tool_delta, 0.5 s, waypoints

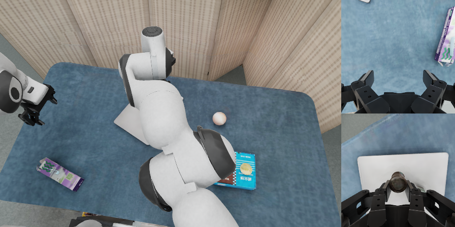R -60 815 539, 1 100 -2, 80 -1 -59, 26. L -470 695 341, 0 100 0, -29 0 -96, 85. Camera 897, 0 90 44, 100 0 0

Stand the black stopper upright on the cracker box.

R500509476501501500474 L500500500500500500501
